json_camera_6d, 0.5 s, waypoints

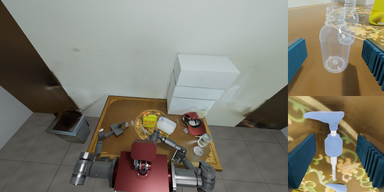R 80 476 1224, -10 56 82, -86 37 -35, 45. L -213 341 1327, 73 -29 62, 65 56 -51, 63. Camera 1245, 1 -68 -73
{"right": {"position": [0.080, 0.476, 1.224], "rotation": [0.506, 0.740, -0.443, -0.857, 0.373, -0.355], "gripper": 0.045}, "left": {"position": [-0.213, 0.341, 1.327], "rotation": [0.197, -0.776, -0.600, 0.651, 0.561, -0.512], "gripper": 0.063}}

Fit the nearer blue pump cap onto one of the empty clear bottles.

{"right": {"position": [0.079, 0.475, 1.227], "rotation": [0.504, 0.741, -0.443, -0.858, 0.374, -0.352], "gripper": 0.044}, "left": {"position": [-0.209, 0.340, 1.331], "rotation": [0.192, -0.775, -0.602, 0.649, 0.560, -0.515], "gripper": 0.062}}
